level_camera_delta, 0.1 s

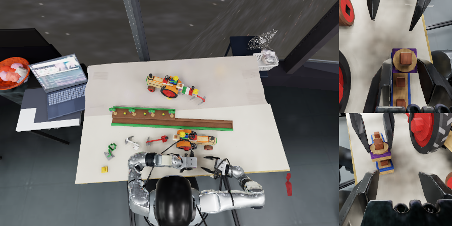R 173 981 97, -89 34 31, 33 0 94, 53. L 105 978 85, 66 75 -4, -7 0 -100, 30. Camera 1031, -2 93 37, 100 2 0

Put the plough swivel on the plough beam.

R500500500500500500501 L502500502502500499487
